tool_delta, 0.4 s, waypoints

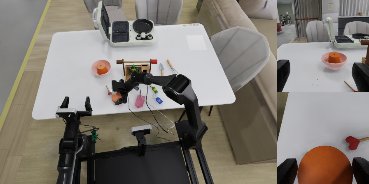R -138 843 450, -60 79 -9, -17 -1 98, 70. L -305 688 352, -2 0 100, 100 6 2, 83. Camera 885, -1 87 50, 100 1 0

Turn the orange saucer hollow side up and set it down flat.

R508500470514509549493
